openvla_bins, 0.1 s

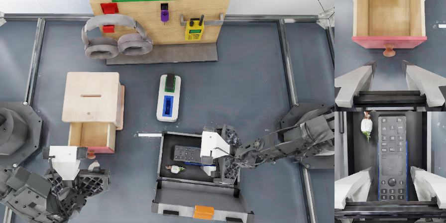R 109 129 745, -51 21 83, 10 -95 30, 59. L -215 146 687, -1 -31 95, 100 0 1, 42. Camera 792, 1 -30 -96

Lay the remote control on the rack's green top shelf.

128 128 128 128 128 128 231 128 128 128 128 128 128 173
